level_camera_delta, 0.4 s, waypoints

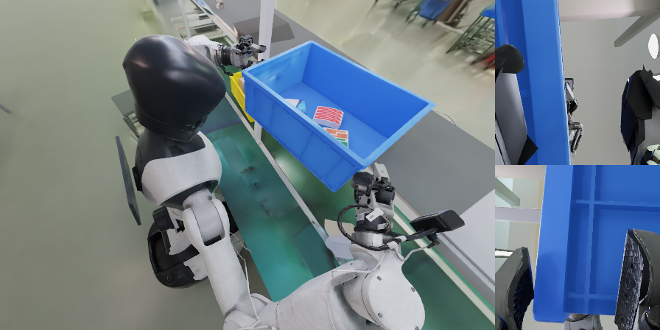R 289 351 200, 31 -6 95, 5 100 5, 42. L 55 324 636, 94 -10 -32, -11 -99 0, 44. Camera 1054, 0 85 52, 100 0 0

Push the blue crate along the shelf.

R502502498500500501501 L501507504500500503498
